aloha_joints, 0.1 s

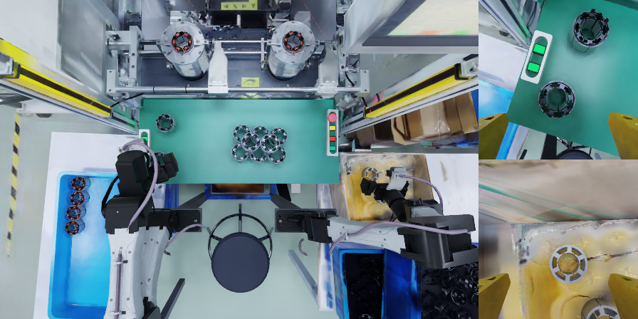R joints -83 125 53 -14 -37 -80, 139 -535 117, 60 2 -80, -1 -100 -4, 94. L joints 3 45 36 -54 -6 -14, 193 259 321, 45 14 -88, 31 -95 1, 94. Camera 169 -4 1078, 5 0 -100, 0 -100 0
[0.044, 0.778, 0.628, -0.946, -0.108, -0.239, 1.00, -1.445, 2.190, 0.926, -0.241, -0.637, -1.400, 1.00]

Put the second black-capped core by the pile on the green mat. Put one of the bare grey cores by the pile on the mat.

[0.033, 0.765, 0.586, -0.894, -0.144, -0.271, 1.00, -1.451, 2.242, 0.953, -0.201, -0.679, -1.415, 1.00]
